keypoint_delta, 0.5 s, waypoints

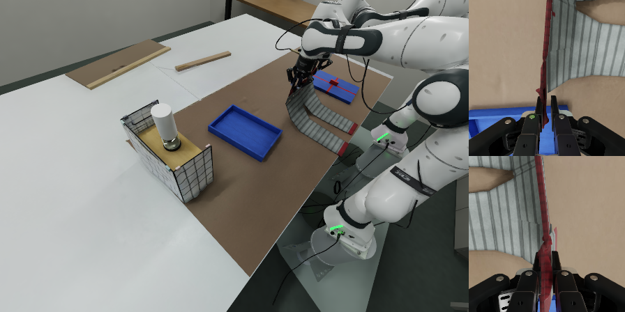R 510 523 997, -2 100 -1, -75 -1 67, 12. L 354 519 803, -1 100 1, 79 1 -61, 12. Camera 717, 9 81 58, 99 -11 0

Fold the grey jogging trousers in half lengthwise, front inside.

R446552530492499515509499498 L453547537489499507509499493
